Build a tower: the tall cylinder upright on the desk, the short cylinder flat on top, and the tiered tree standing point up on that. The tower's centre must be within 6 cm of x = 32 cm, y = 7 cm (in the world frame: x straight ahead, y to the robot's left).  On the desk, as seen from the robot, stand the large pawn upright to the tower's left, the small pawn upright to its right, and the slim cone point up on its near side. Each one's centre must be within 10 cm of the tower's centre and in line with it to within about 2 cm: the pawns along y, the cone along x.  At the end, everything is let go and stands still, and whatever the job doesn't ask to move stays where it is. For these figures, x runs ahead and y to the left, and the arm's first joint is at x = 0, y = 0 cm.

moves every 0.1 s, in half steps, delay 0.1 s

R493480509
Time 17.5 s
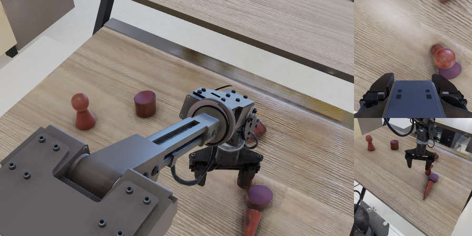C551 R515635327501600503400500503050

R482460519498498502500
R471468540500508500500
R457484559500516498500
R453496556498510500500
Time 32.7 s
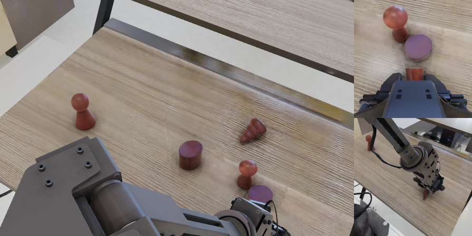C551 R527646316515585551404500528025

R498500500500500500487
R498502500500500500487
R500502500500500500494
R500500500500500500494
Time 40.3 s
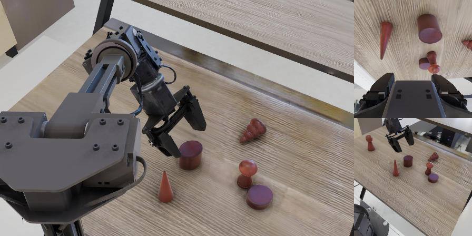C551 R506622335543586472438505422049

R561504489523514532500
R563506489523514532500
R567506492524514530500
R567514492522514528500
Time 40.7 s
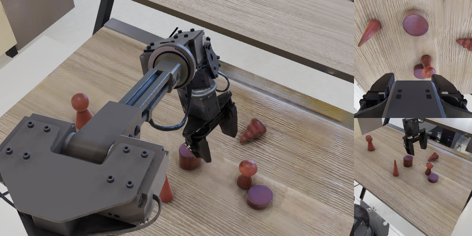C551 R516624333519597484433501426049

R561518495520512524500
R547518494515510517500
R527524494509508513500
R514528497507506511500
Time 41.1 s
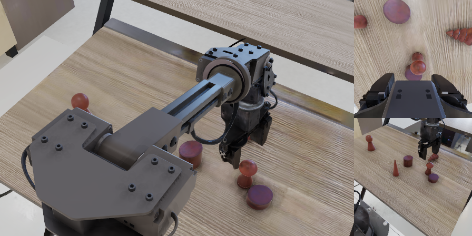C551 R525626333506600495428501430049

R508526497505504510500
R504524494503504508500
R502522494503502506500
R502520494503502506500
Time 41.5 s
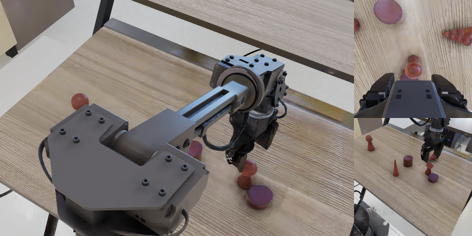C551 R526630334502600499428501431049

R502518494501502506500
R500506496
R500496498500500502500
hold
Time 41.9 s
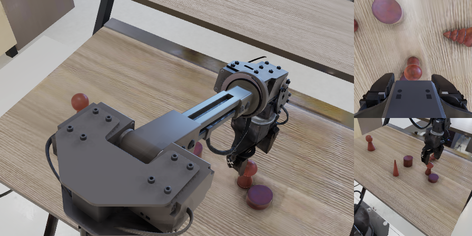C551 R526631334500600500427500431049

hold
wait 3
R500520498
R500542496500500498500
R501552492
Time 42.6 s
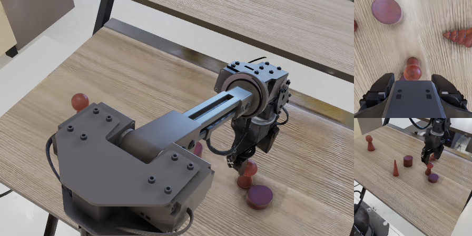C551 R527634334501600502428502431049

R499554488494502501500
R499526494496502502500
R498502500500500502500
R500496502500500500494
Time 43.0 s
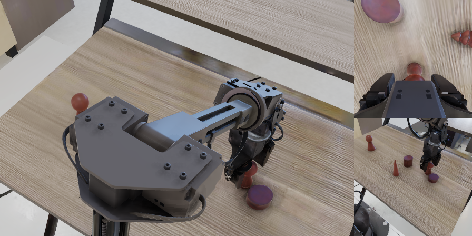C551 R526640333500600500427500431049

R500498500500500500494
R500502500500500500487
R500502500500500500487
R500500500500500500487
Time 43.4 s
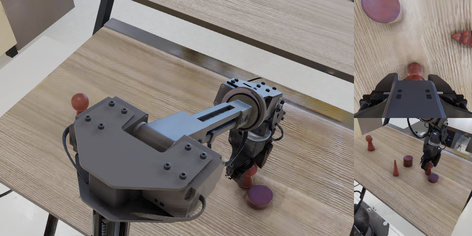C551 R526640333500600500427500431034

R498500500500500500487
R500500500500500500487
R500500500500500500487
R500500500500500500494
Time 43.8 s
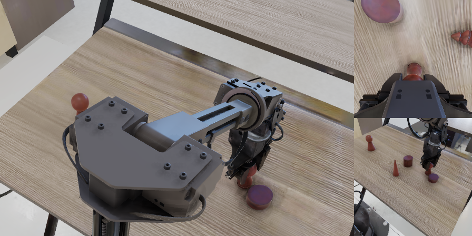C551 R526640333500600500427500431028

R500500498500500500494
R500484500500500500494
R500468500500500500504
R502448500
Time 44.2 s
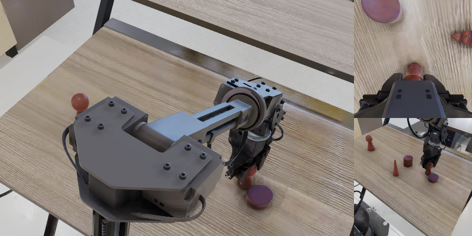C551 R526638333500600499427499431028

R506432502502500496500
R506458504
R502492502502500498500
R500504498
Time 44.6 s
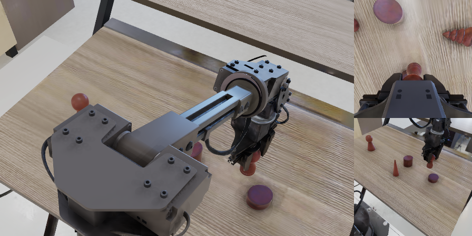C551 R526630334501600501428501431028

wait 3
R480510502
R463520505
R468516501
R477518506
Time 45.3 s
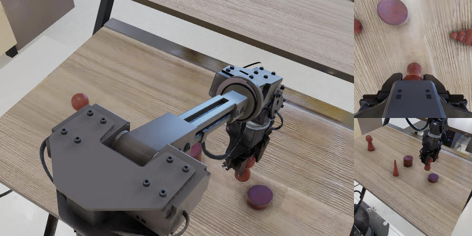C551 R523633333499600499427499431028

R481526506
R484526503
R486524501
R488524501498498502500
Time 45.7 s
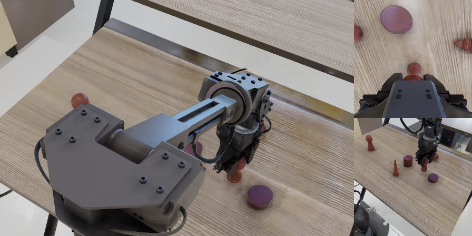C551 R521636333501600501428502431028

R488520501
R490518501
R490516499
R494506501
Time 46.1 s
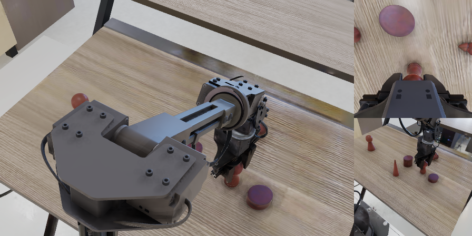C551 R521640333500600500428501431028

R500496504
R498496504500500500523
R498498504500500500523
R498500502500500500515
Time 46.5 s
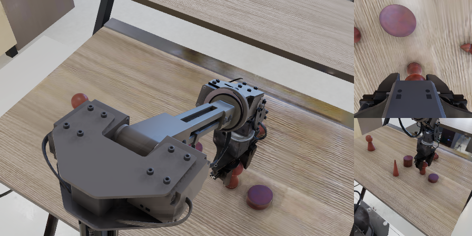C551 R521640333500600500428500431048

R498500504
R498500504
hold
R498498504
R498498504
R496500504
R498500504
hold
R496498504
R496498504
R498500504
R498500504
hold
hold
hold
R498498504
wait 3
R504478498500498500500
R511456493500496500500
